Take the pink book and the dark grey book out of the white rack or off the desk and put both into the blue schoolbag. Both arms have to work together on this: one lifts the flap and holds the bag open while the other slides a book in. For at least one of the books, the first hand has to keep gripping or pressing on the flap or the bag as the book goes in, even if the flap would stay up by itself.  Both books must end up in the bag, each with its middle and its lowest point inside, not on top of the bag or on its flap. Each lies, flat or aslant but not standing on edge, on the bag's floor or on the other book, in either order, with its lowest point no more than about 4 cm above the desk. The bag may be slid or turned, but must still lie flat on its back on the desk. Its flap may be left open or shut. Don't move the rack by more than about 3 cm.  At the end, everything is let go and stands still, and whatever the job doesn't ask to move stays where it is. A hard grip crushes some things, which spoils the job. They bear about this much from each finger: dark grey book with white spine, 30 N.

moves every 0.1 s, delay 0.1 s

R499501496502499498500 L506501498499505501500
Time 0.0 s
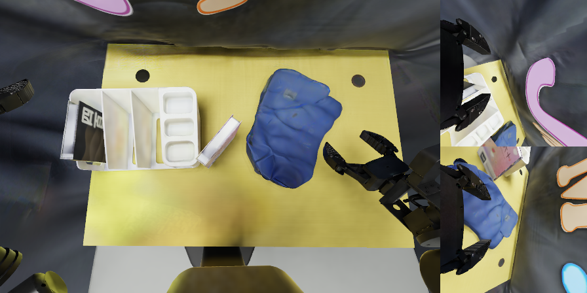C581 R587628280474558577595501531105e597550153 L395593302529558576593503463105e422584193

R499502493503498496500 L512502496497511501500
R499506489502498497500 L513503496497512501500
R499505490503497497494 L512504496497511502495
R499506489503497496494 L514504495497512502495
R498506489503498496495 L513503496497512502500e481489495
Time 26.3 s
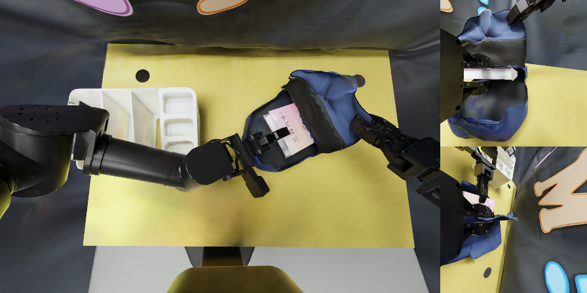C581 R586609286457549576590515542010e604549157 L555648284581543540461590481028e434573254

L511508505501500497500
L511508506501500497500
L513506506501500497500e513509491
L510507507501499498500e512509490
L506507504500499501508
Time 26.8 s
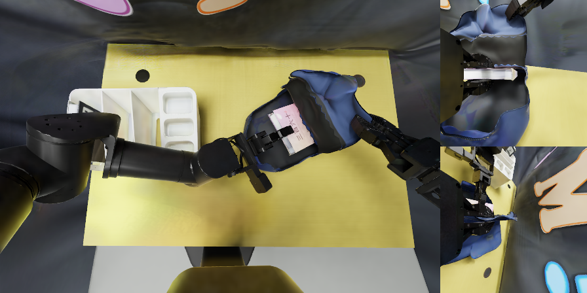C581 R586609286457549576590515542010e603549157 L561652287583538541466592483028e439576252

L503505501499500503500
L500506500497500506520
L498508499496500508520
L499509499495500510529
L498512499493500513519
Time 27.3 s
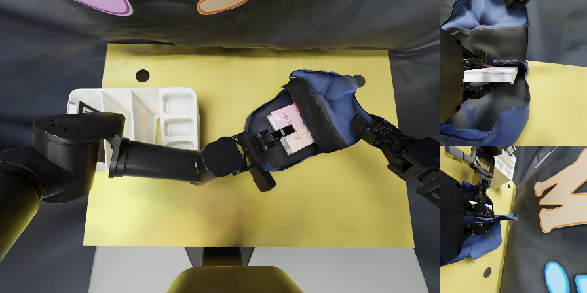C581 R586609286457549576590515542010e603549157 L560656286577550539455587477048e442576253

L499507499495500510512
L500507500496501510511e505499502
L498513498494501513509e509500502
L500509500495499510506
L501508501494500511510
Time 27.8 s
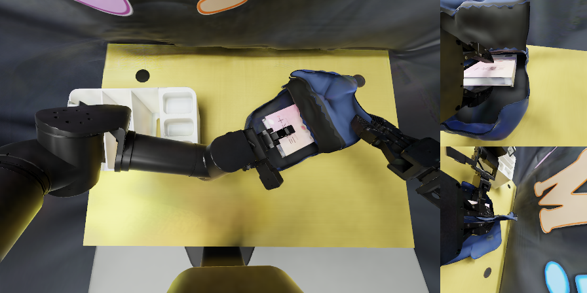C581 R586609286457549576590515542010e603549157 L559661285565569532439573469066e446574255

L499512501493500515508
L501506504496500510507
L501503502495500510511
L496505500493500516510e518497503
L492491498494500513510e507496504
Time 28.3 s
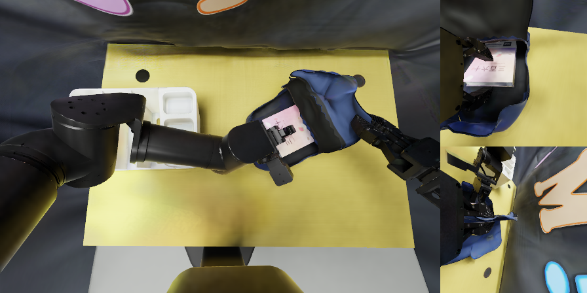C581 R586609286457549576590515542010e603549157 L558666285546586523423551462079e451571259

L484484492495499509506
L484468494497500505496
L493452496
L497444499500502501494
L497443499500504504494e490483515
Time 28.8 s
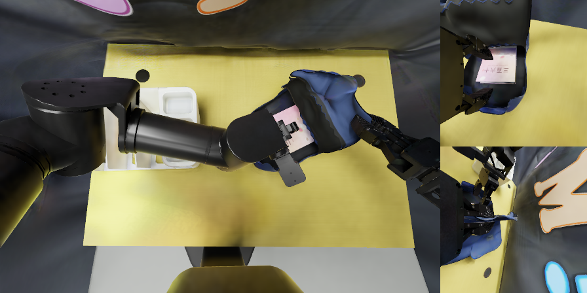C581 R586609286457549576590515542010e603549157 L552649281537591518418541460079e449565264

L500442501499509508492e500476520
L502443501498512510493
L503442504498514511493
L502443504498515512495
L502443506499514513494
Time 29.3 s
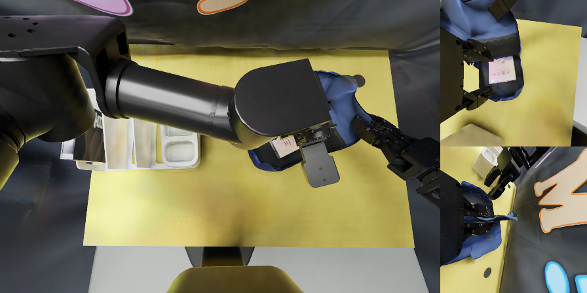C581 R586609286457549576590515542010e603549157 L550622280521598506405522477070e451552274

L501443506499514513495
L502465505500508507500
L503487505e504497501
hold
hold
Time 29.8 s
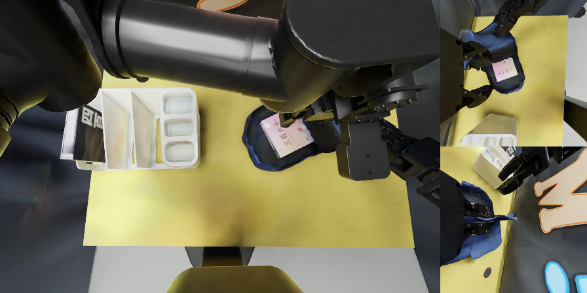C581 R586609286457549576590515542010e603549157 L551608281511599504401511489066e458543278

hold
Le500495502
Le500494502
Le500494502
L494500500
L488500500
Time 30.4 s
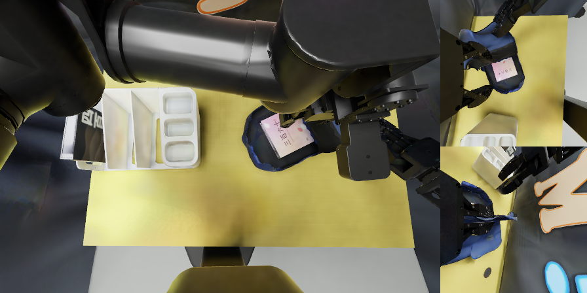C581 R586609286457549576590515542010e603549157 L550608281511599503401511489066e456544278

L484500500
L485500499
L485500499499501501500e487492504
L485500499e487490504
L485499502
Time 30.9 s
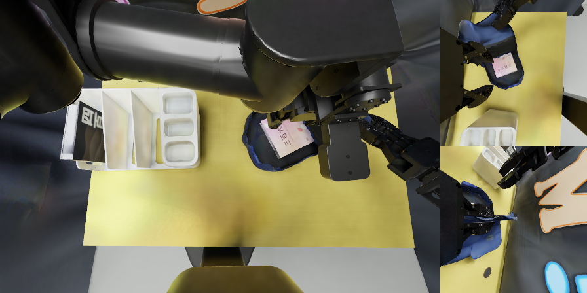C581 R586609286457549576590515542010e603549157 L543608281510599502401510489066e450543278

L487500500
L488500500
L487500500
L485500500
L485500499e486491502
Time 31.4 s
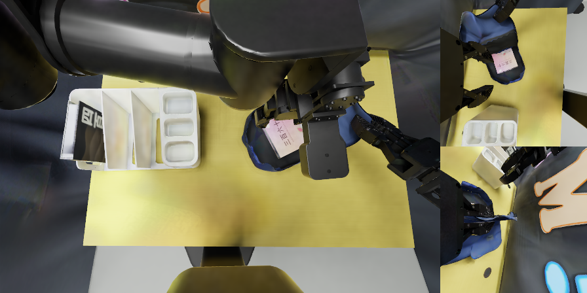C581 R586609286457549576590515542010e603549157 L536608281510600502401510489066e443542279

L485499500e487490502
L484499501501501501500
L485500500
L488500499
L488500500
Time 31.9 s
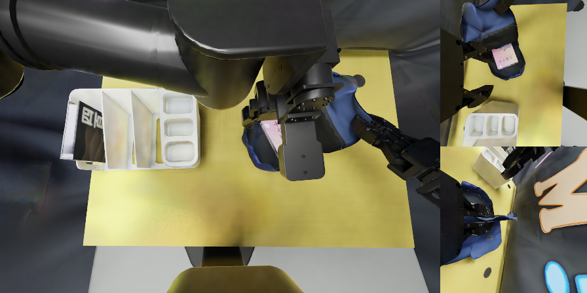C581 R586609286457549576590515542010e603549157 L529608280509600502401509490066e436539278

L486500500
L485500500
L485500500500501501500
L486500499e487492499
L485499499
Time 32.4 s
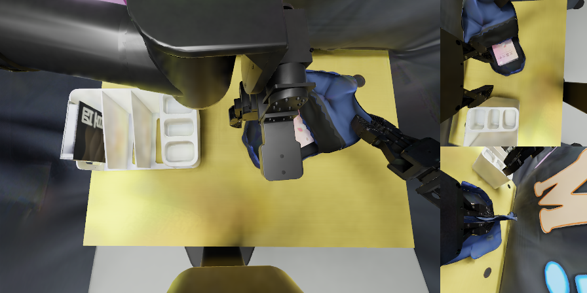C581 R586609286457549576590515542010e603549157 L522608280508600502401508491066e430538277

L484499500
L488500500
L488500499
L487500499
L485500500
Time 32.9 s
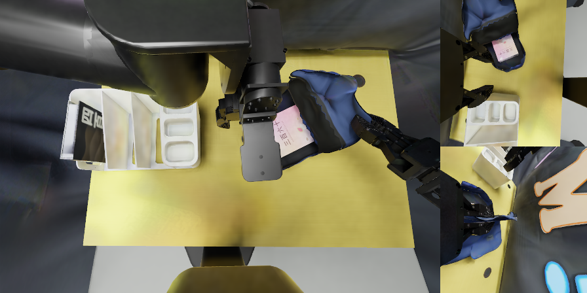C581 R586609286457549576590515542010e603549157 L515608280508600502401508491066e424536276

L485500500500501500500
L485500500
L485500500
L485500499
L488499500
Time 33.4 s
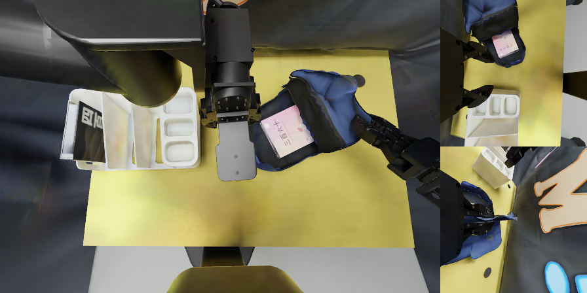C581 R586609286457549576590515542010e603549157 L507608280508600502401508491066e417535273

L489499500500501501500
L487500500
L485500499
L484500499
L485500499
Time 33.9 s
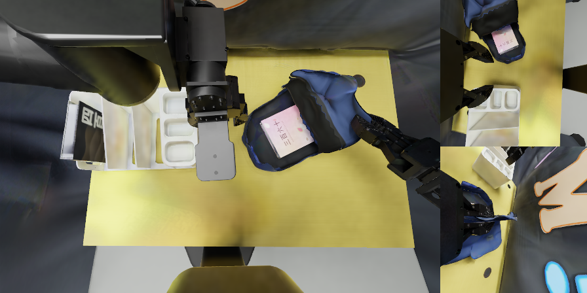C581 R586609286457549576590515542010e603549157 L500608279507600502401507492066e411533270

L485500500
L486500500
L488499500
L488500500500501501500
L487500500
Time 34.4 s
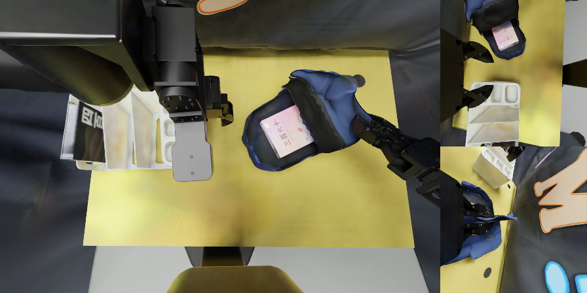C581 R586609286457549576590515542010e603549157 L494608279506600502400507493066e404532266

L485500500
L485500499
L485500499
L485499500
L485499500
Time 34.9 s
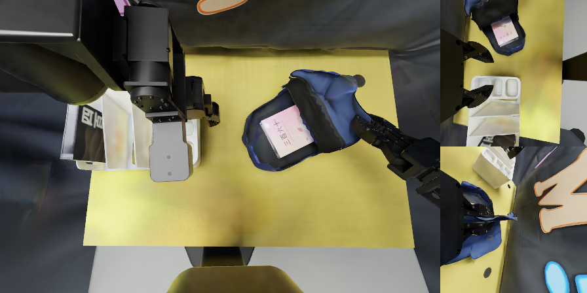C581 R586609286457549576590515542010e603549157 L486608279506600501400506493066e399530262

L488500500500501500500
L488500500
L487500500
L485500500
L485500499
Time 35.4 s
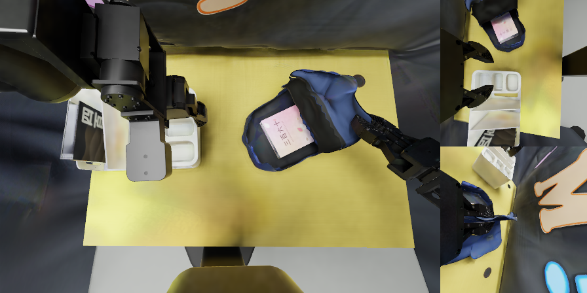C581 R586609286457549576590515542010e603549157 L479608279506600501400506494066e394529257

L485500500500501501500
L485500500
L485500501
L487500501
L488500500
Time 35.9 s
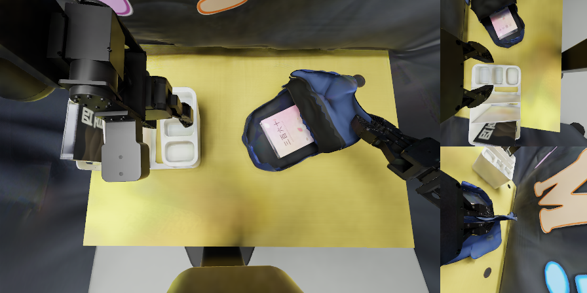C581 R586609286457549576590515542010e603549157 L472608279505600501400505495066e390527252

L486500500
L485500500
L485500500
L485500500500500501500
L485500501
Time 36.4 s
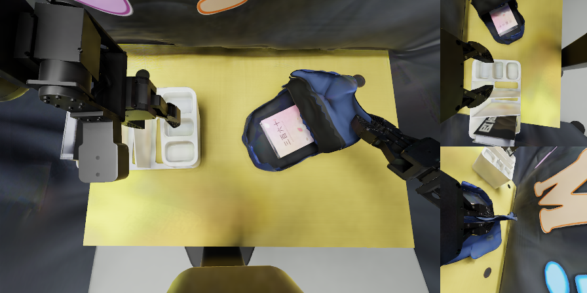C581 R586609286457549576590515542010e603549157 L465608278505600501400505495066e386525247

L484500501
L487500501
L487500500
L486500500500501500500
L484500500
